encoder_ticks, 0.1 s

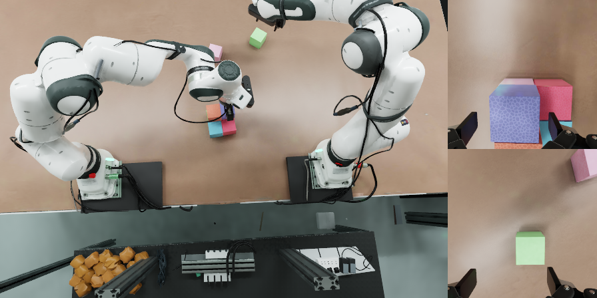R joints 16 23 9 -107 -5 130 -117, 575 -258 162, 0 0 -100, 57 82 0, 89. L joints -43 29 -31 -110 23 134 -3, 210 -64 117, 1 -1 -100, -99 -11 -1, 88. Camera -200 -25 1242, 20 -1 -98, -5 -100 0
2229,2307,2154,834,1993,3525,719,89,1561,2382,1700,796,2305,3573,2017,88

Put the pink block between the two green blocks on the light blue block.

2229,2307,2154,833,1993,3525,719,89,1581,2348,1680,819,2269,3516,2046,89
